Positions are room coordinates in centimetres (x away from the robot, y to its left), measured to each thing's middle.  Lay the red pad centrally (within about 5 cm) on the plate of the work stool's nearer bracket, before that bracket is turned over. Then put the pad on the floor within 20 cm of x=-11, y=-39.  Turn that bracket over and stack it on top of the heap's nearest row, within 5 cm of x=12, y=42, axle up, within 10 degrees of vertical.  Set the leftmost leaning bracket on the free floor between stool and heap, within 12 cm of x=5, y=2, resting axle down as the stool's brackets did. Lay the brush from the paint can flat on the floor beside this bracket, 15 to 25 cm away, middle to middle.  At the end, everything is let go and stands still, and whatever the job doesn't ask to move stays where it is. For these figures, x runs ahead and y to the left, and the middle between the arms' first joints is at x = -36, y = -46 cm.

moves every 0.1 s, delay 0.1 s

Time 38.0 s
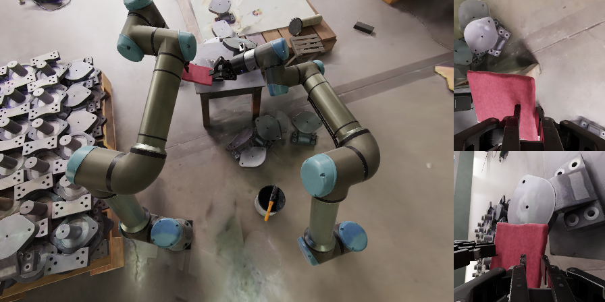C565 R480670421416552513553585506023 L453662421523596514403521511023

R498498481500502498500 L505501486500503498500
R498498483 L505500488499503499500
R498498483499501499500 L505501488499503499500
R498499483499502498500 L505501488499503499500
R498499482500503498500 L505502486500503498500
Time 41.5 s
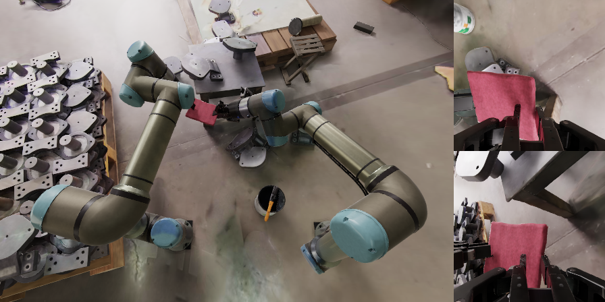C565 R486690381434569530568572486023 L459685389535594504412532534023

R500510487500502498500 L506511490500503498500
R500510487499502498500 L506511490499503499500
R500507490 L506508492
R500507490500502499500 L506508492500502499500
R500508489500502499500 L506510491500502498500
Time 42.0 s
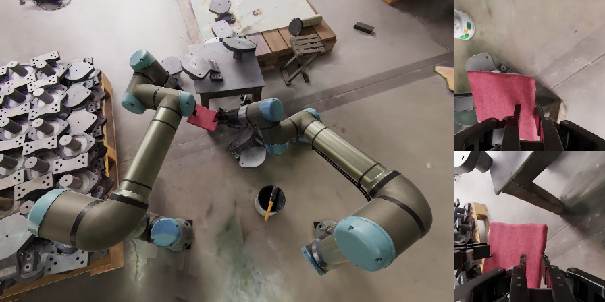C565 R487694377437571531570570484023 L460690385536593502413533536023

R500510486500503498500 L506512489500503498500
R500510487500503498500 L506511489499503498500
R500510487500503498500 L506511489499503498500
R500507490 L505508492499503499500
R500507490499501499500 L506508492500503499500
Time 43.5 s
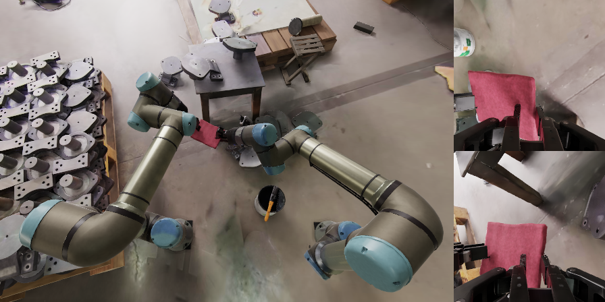C565 R489708361447577536573563474023 L464704373541591497419538546023

R500507491 L505508492
R500507490500502499500 L505508492500502498500
R500508490499502499500 L505509491500502498500
R500510487499503498500 L506512489500503498500
R501510488500503498500 L506511490500503499500
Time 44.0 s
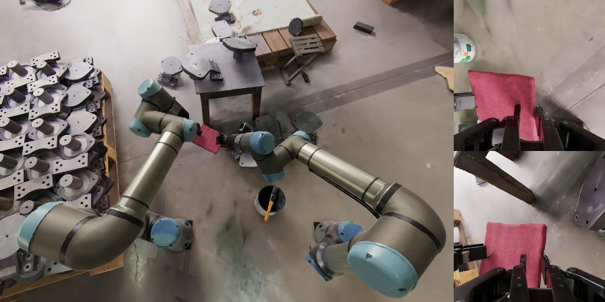C565 R490712356451579537574560470023 L465709369542591495421539548023

R501510487 L506511490499503498500
R500507491500501499500 L505508492499503499500
R500507491499502499500 L504509492499503498500
R500508490499502498500 L505509491
R501511487499503498500 L505511489500503498500
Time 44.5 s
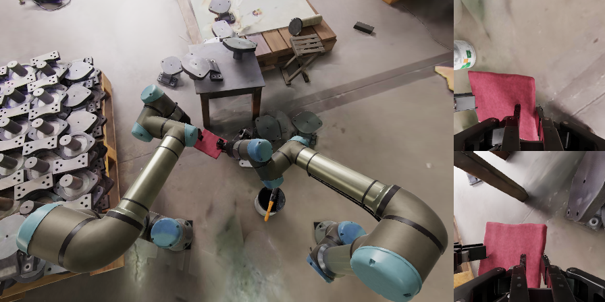C565 R491716351454580538575558467023 L466714365543590493424541551023

R500510488 L506511489
R500510488500503499500 L506512489500503498500
R500507491 L505509492
R500507490500502499500 L505508492499503499500
R501508490499502498500 L505509491499503499500
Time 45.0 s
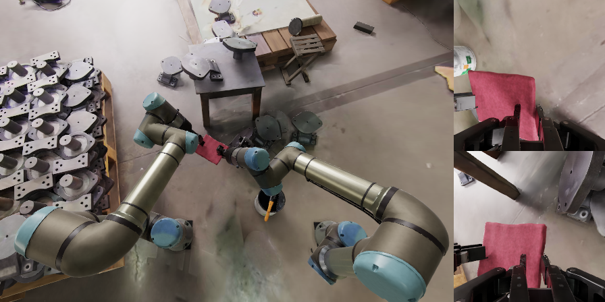C565 R492720347457581540575556465023 L467718361544589492426542553023

R501510488499503498500 L505511489499503499500
R501511488499503498500 L505512489500503498500
R501511488500503499500 L505511489500503498500
R500508491 L505508492
R500508491500502499500 L505508492499502499500
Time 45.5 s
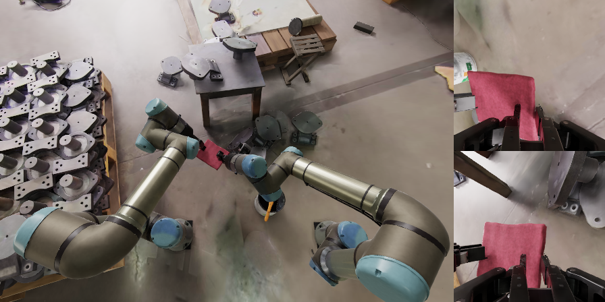C565 R492725341461583540575554461023 L469723356545588489429543556023

R500509491499502498500 L505509492
R501512488499503498500 L505512489499503499500
R501512488499503498500 L505511489500503498500
R501512488499503498500 L505512489500504498500
R500509492 L504508492
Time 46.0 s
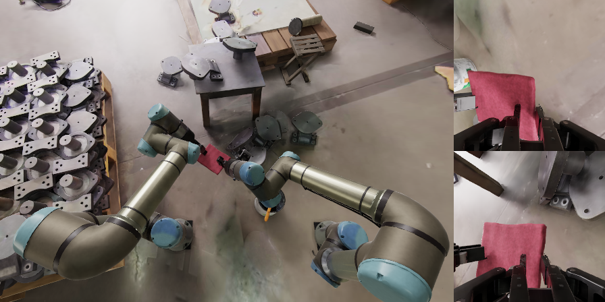C565 R493729336465584541574551457023 L470728352546588487432544558023

R501509491499502498500 L505508492
R501510490 L505509491499502499500
R501512488499503498500 L506512489499503498500
R501512488499503498500 L505512489499503498500
R501512488499503498500 L505513489499503499500
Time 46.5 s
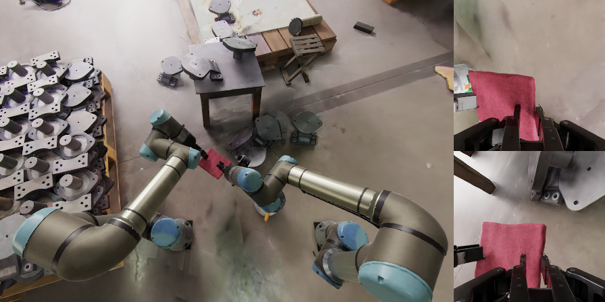C565 R494734331469586541574548454023 L471732348547587486434546560023

R500508491 L504509492
R500510493500502499500 L504509493500502499500
R500511492500502498500 L504511493500502498500
R501514490499503498500 L505514491499503498500
R501513490499503498500 L505514491499503498500
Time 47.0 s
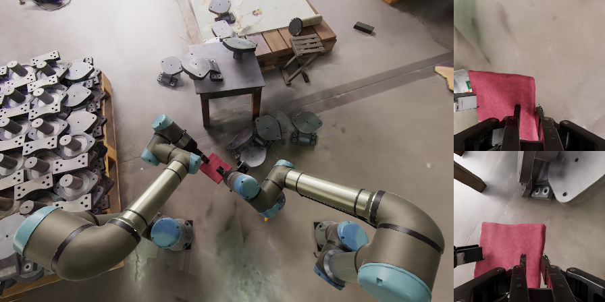C565 R494738327473587541574546451023 L472737345548586484437547562023

R501514490499503498500 L505515491499503499500
R500509494 L504510494
R500510495499502498500 L504511495499502499500
R500512496 L503513496499503499500
R499515494499503498500 L503517495499503499500
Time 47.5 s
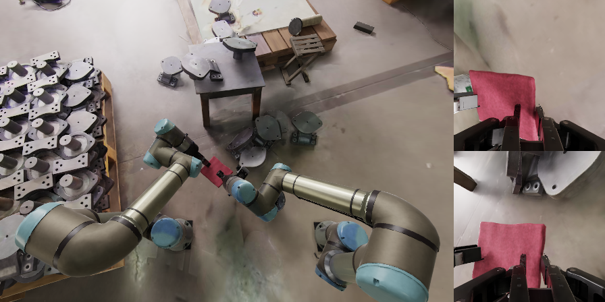C565 R495743324477588541573543447023 L474743342549585482440548564023

R499515495500503498500 L504517495499503499500
R499515494499504498500 L504517495
R500511497 L503512496499502499500
R499510497499502499500 L503512496499502499500
R500512496500502498500 L503514496499503499500
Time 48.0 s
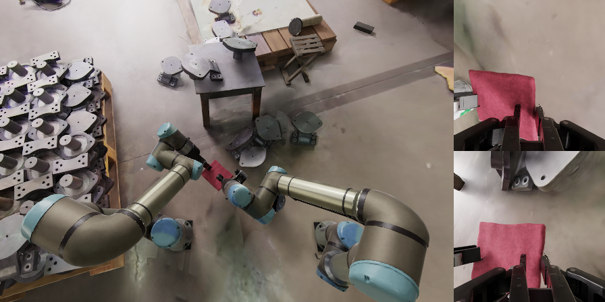C565 R495749321480589540572541444023 L474748340549585480443549566023

R499515495500503498500 L503517496499503499500
R499515496500503498500 L503517496499503499500
R499516496499502499500 L503517496499503499500
R499511497 L503513496
R499511497499502499500 L503513496499502499500
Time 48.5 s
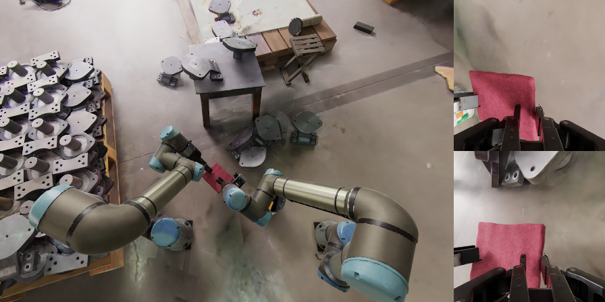C565 R495755319484590540571538441023 L475755339549584477446550568023

R499512496499503498500 L503514496
R500516496499503498500 L503517496499503499500
R499515496500502499500 L503517496499503499500
R499516496500502499500 L503517496499503499500
R499510497 L503512496
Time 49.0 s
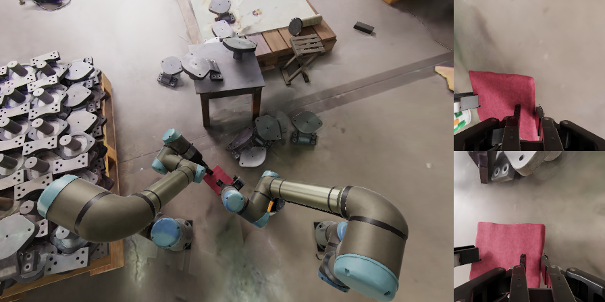C565 R495762317488591540570536438023 L476762338550583475449551569023

R500511498 L503512497
R500512499500501499500 L502514497500501499500
R500516499 L502518497
R500515499 L502516497
R499513499 L502514498
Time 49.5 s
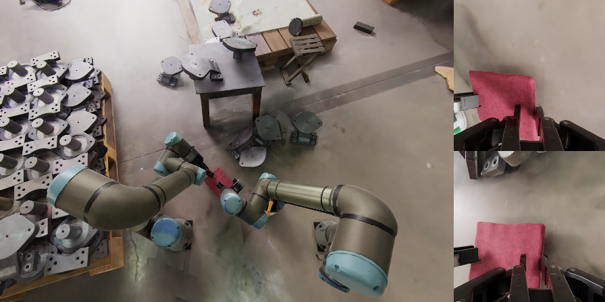C565 R496767316490591539569535437023 L477768337550583475451551570023

R500512499 L502513497
R500507500 L501508498
R500503500 L501504499
R502500498 L499502502
R504500496 L497502505
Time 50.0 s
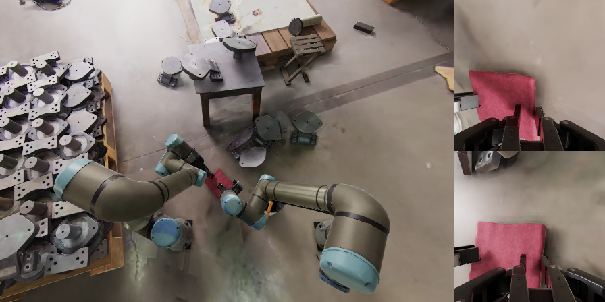C565 R496770316490591539569535437023 L477771336550583475451551570023

R505496494 L494498507
R505492493 L493494507
R504487494500501500525 L494489506499501500525
R502486496500501500525 L496486505500501500525
R500484497500501499525 L497484504500500500525
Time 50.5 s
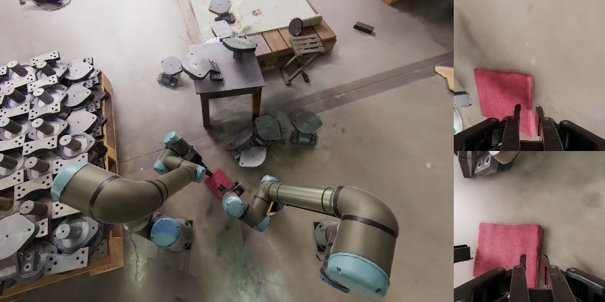C565 R498766313490591539569535436035 L474768339550582473451552570035

R499484498500500500513 L496484504501500500513
R500483498 L496484504
R500484498 L496484504
R501484497 L496484504
R499484497 L496485504
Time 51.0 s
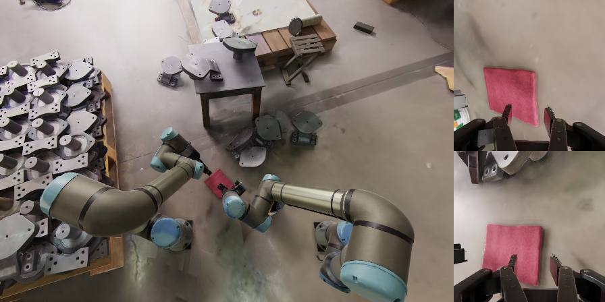C565 R498759312490591539569535436048 L472760340550583474451552570048

R500484497500500500539 L496486504500500500540
R500484498500500500539 L496485504500500500540
R500484498500500500539 L496484504500500500539
R499484498500500500527 L496484504500500500527
R499483497500500500515 L496484504500500500515
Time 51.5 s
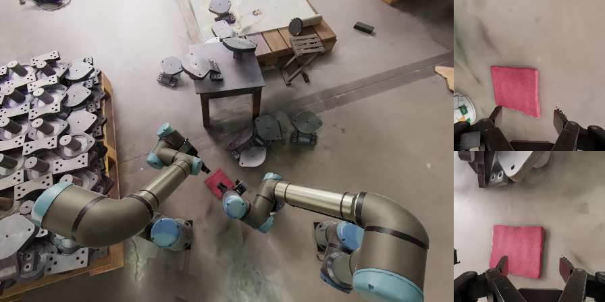C565 R498752311490591539569535436084 L470754341550582473451552570085

R500487498 L497488504
R500487498 L497488503
R500487498 L496487503
R499483497 L496484504
R500486498 L497486504
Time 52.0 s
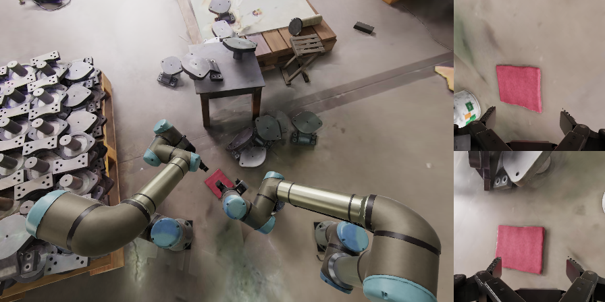C565 R498746310490592539569535436087 L469748342550582473451552570088

R500492499 L498492503
R500497500 L499497502
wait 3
R498499500
R495499500500498500500
R491499500500495501500
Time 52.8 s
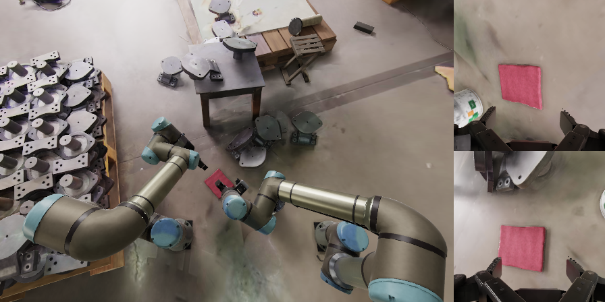C565 R498743310489591539569535437087 L468745342550582474451552570088

R486499500500492503500
R481498501500489504500
R477497501500487505500
R473496501501485505500
R469492501502483507500
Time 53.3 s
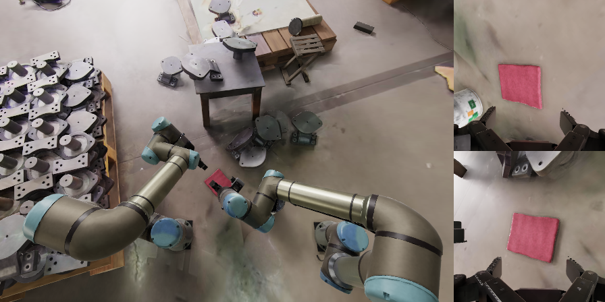C565 R489741309477590537576540450087 L468746343550582474451552570088

R466490500504480508500
R464487500505478509500
R463485499507476509500
R462481499509474510500
R461477499512473511500
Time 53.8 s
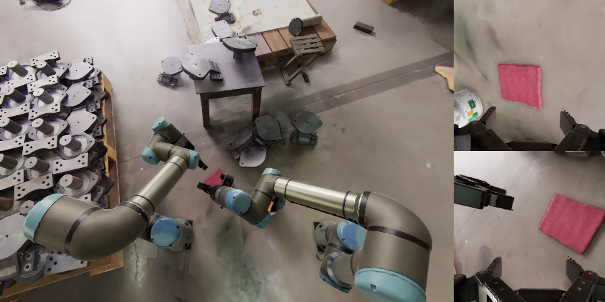C565 R472734309452582532582555483087 L468746343550582474451552570088

R461473498514472511500
R463470497517472512500
R465467495520472513500
R468465493523472513500
R471463491525472513500
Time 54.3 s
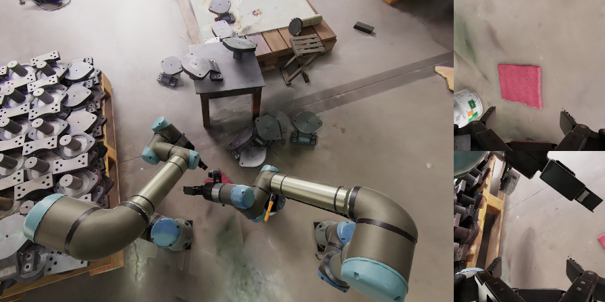C565 R456720307425561524565567534087 L468746343550582474451552570088

R475460489528472514500
R480460487530473515500
R484461485533475515500
R489461483535477515500
R493463481536479515500
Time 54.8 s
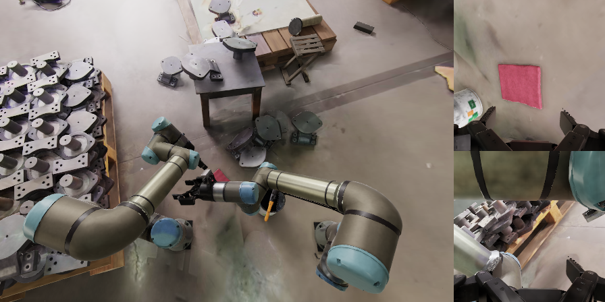C565 R447701300406531510525548584087 L468746343550582474451552570088

R498465479537480515500
R501468477538482516500
R506471476539483516500
R509475475538485516500
R512479475538487516500
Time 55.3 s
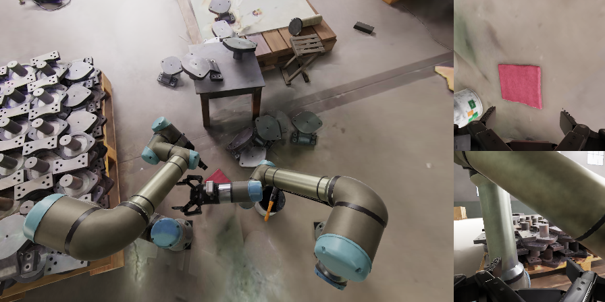C565 R448686289400504492492493599087 L468746343550582474451552570088

R513484474537489516500
R515488475536490516500
R515492476534491515500
R516495477532493515500
R515498478529494514500
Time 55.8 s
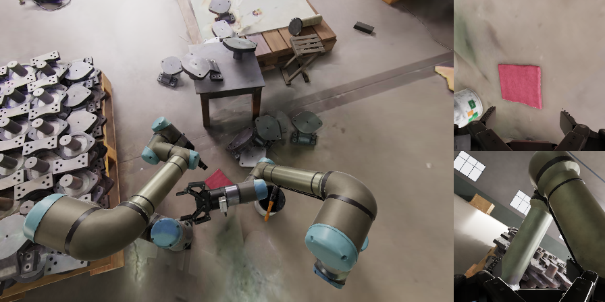C565 R455680278404487474487438577087 L468746343550582474451552570088

R515500480527495513500
R514502483524495512500
R513504485521497510500
R510505488517497509500
R508505490514498507500
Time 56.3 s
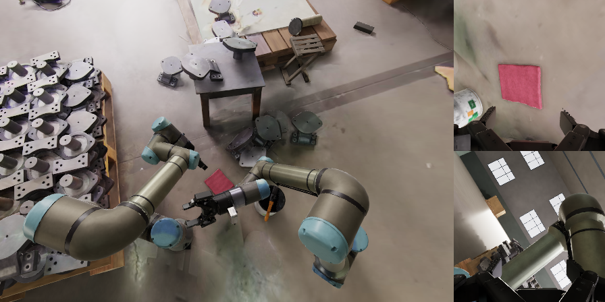C565 R462680270410481462497413549087 L468746343550582474451552570088

R506504493510498505500
R504503496506499503500
R502502499
hold
hold
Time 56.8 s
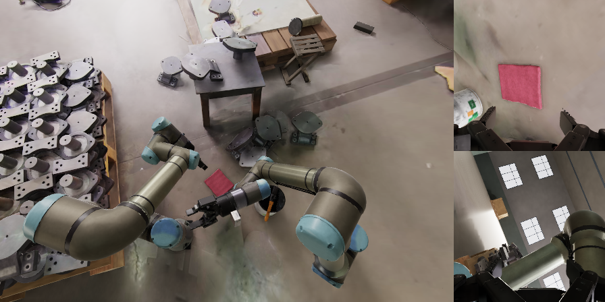C565 R463681268411480458501409541087 L468746343550582474451552570088

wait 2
L500500503502500500500
L499500511505500501500
L499499522510500502500
L498498534516501503500
L498494546521501504500
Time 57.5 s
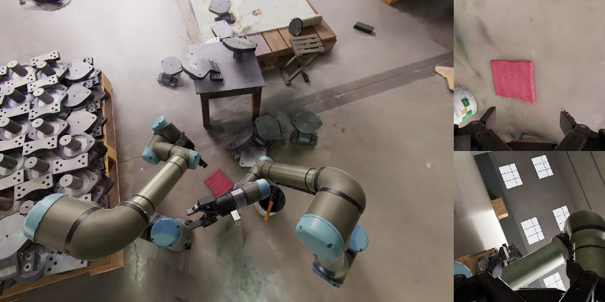C565 R463681268411480458501409541087 L468745349548586483450543576088

L498489556525500504500
L498481563528499504500
L498473569530498504500
L497464571532496504500
L496456571533495503500
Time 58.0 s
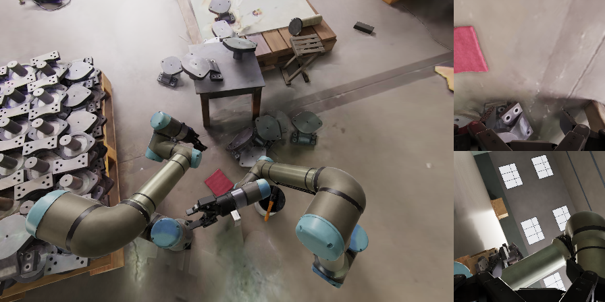C565 R463681268411480458501409541087 L466736379541588524447502585088

L494448567533493502500
L493441562532492501500
L492437554531491500500
L491437545529491499500
L490440537526491498500
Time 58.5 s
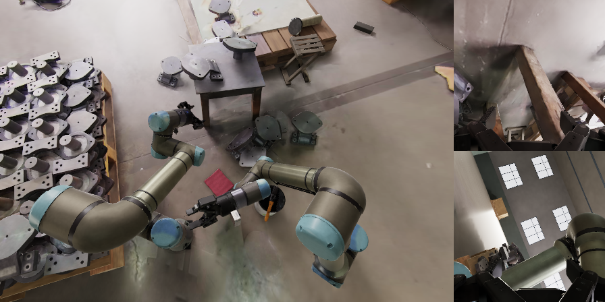C565 R463681268411480458501409541087 L462709406533565569437461567088

L490445528522492498500
L491453520518493497500
L493464513513495498500
L495478507508496498500
L498491503504498500500
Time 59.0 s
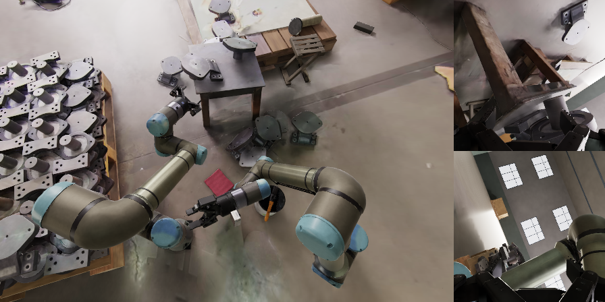C565 R463681268411480458501409541087 L457690415526543586430447548088

L500498500
hold
hold
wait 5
L500499502501500499500
L501496509503497498500
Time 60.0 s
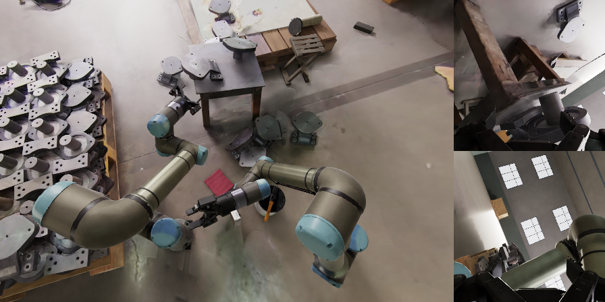C565 R463681268411480458501409541087 L457689415525542587430446546088

L503494519507493497500
L505490527511489496500
L506489529514487493500
L506489528515486491500
L505492524516485488500
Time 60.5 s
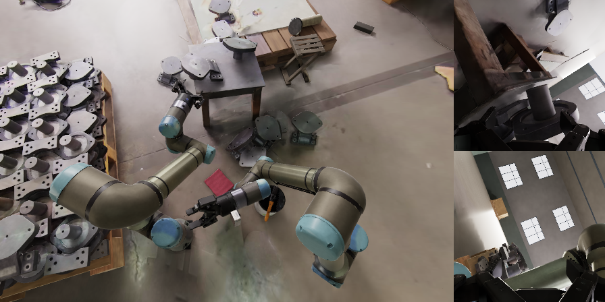C565 R463681268411480458501409541087 L459685425513524596419446525088

L504495518516484487500
L503499511515485485500
L502502505513486485500
L501505501511489486500
L500506499508491489500
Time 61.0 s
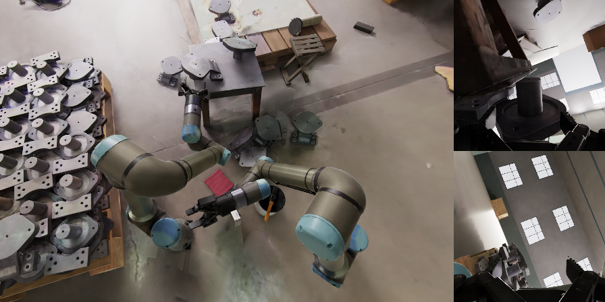C565 R463681268411480458501409541087 L460684430493501600407463493088

L499505499505495493500
L500503500502498497500
hold
hold
hold
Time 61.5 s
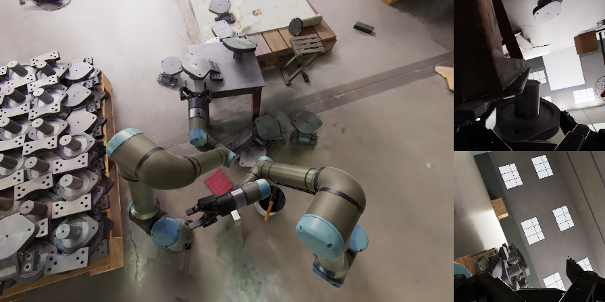C565 R463681268411480458501409541087 L459685430488497599406469488088

hold
L500501506500500500476
L499501512500500499476
L497502516500500499476
L496502517500500499492
L496502516
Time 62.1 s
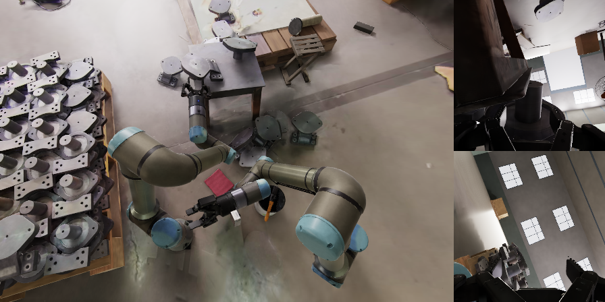C565 R463681268411480458501409541087 L459686435489497599405470488063

L497501513
L498501512
L498501514
L497500516
L497500516
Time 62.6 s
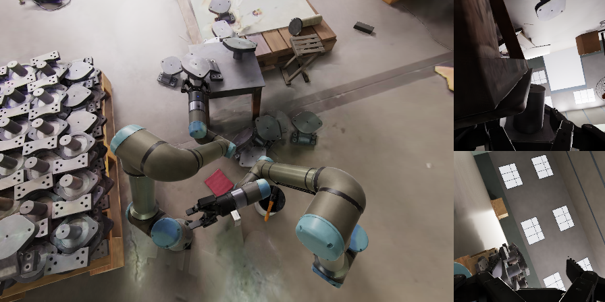C565 R463681268411480458501409541087 L458686441489497599405470488063

L497500515
L498500514
L498500510
L498500508
L497500508
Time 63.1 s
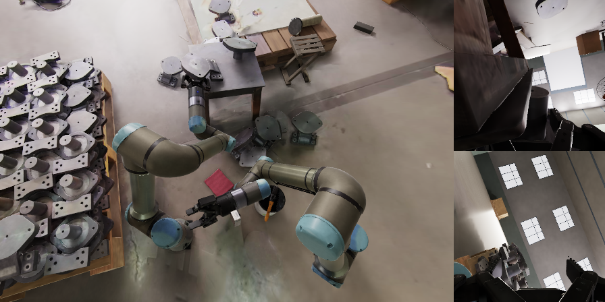C565 R463681268411480458501409541087 L458686446489497599405470488063

L498500509
L498500509
L498500508
L498500507
L498500506
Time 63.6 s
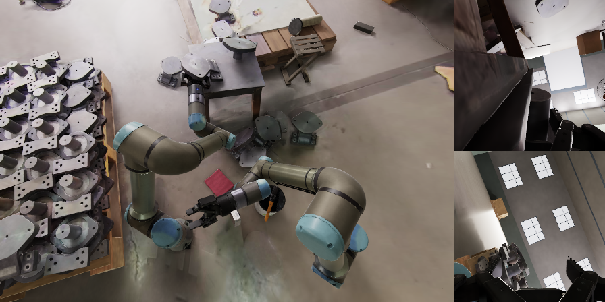C565 R463681268411480458501409541087 L457686450489497599405470488063

L498500505
L498500505
L499500504
L499500504
L498500504
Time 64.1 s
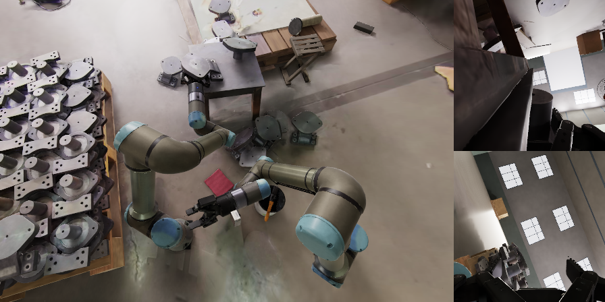C565 R463681268411480458501409541087 L457686452489497599405470488063

L498500504
L500500500
L500500500
L501504493
L499502494
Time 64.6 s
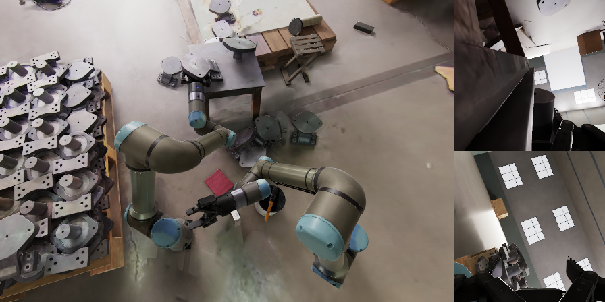C565 R463681268411480458501409541087 L458686452489497599405470488063

L499501496
L499497499
L499497499
L498495498
L498494497500499501500
L497493498
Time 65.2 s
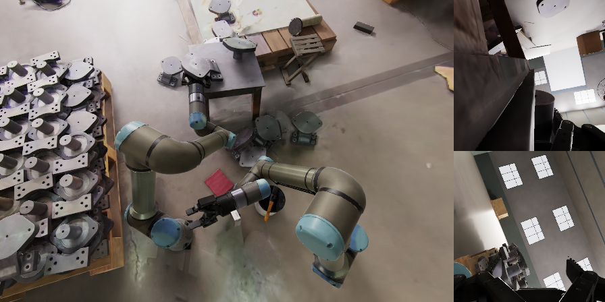C565 R463681268411480458501409541087 L458686451488497599405470488063

L498494499
L498495499
L498497499
L498498500
L499498500
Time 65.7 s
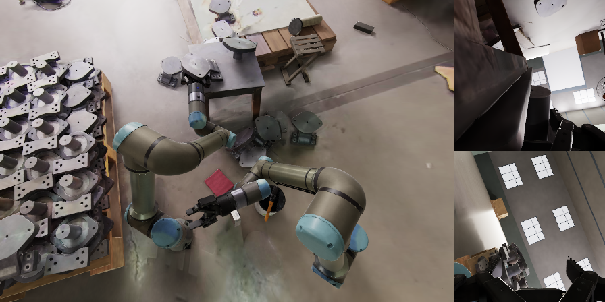C565 R463681268411480458501409541087 L457684450488497599406469488063

L499498500
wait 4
L499499501
L499498502
L500498503
L501499503
hold
L501500501
L501499501
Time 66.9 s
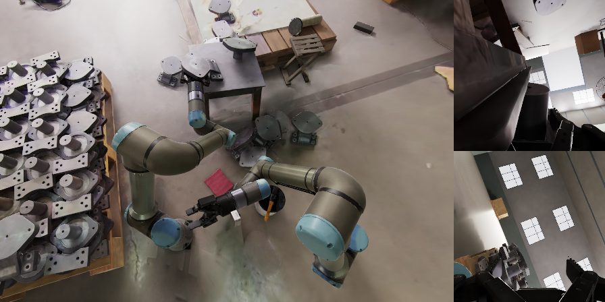C565 R463681268411480458501409541087 L457683451488497599406469487063

L501498501
L501497501
L501497501
L501496500
L501495500
L501495500
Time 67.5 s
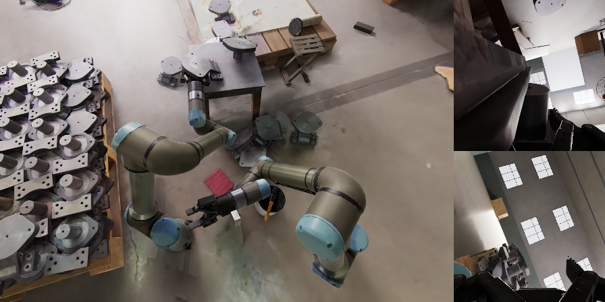C565 R463681268411480458501409541087 L457684452488498599406469488063

L500493499
L500493499
L500492499
L500493499
L500493499
